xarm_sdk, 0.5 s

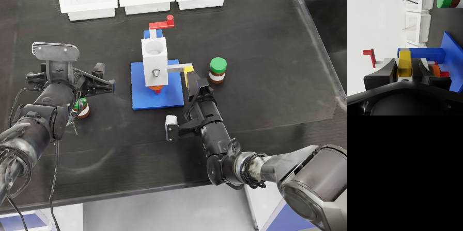R 528 -61 126, 98 17 -1, -1 0 -100, 19. L 540 171 195, 86 -22 -46, 25 97 0, 65. Camera 13 50 819, 52 -7 -85, -14 -99 0
right.set_servo_cartesian([527.8, -61.4, 126.0, -90.4, 0.2, -79.9])
right.set_gripper_position(187)
left.set_servo_cartesian([540.4, 170.9, 194.7, 179.7, 62.6, 165.6])
left.set_gripper_position(622)

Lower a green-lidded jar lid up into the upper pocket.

right.set_servo_cartesian([527.9, -61.4, 126.1, -90.4, 0.1, -79.9])
right.set_gripper_position(161)
left.set_servo_cartesian([520.1, 213.1, 88.7, 178.9, 63.5, 169.2])
left.set_gripper_position(631)
